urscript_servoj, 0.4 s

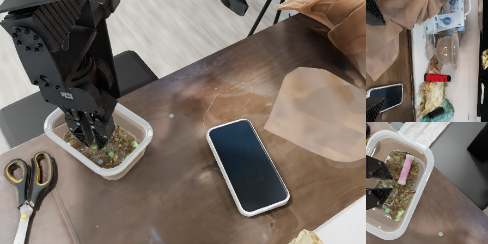R joints -111 -29 135 -143 -40 52 23, 243 -107 42, -1 0 -100, 74 68 0, 15. L joints 73 11 7 -148 9 -2 -4, 256 222 148, 94 -16 -30, -16 -99 1, 108. Camera 589 -174 550, -49 31 -82, 54 84 0
servoj([-1.9351, -0.5090, 2.3555, -2.5027, -0.6952, 0.9155, 0.4022]) # right
rq_move(220) # right
servoj([1.2761, 0.1842, 0.1202, -2.5767, 0.1496, -0.0352, -0.0783]) # left
rq_move(0) # left

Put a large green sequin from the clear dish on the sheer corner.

servoj([-1.9027, -0.4940, 2.3666, -2.4781, -0.6822, 0.9152, 0.3843]) # right
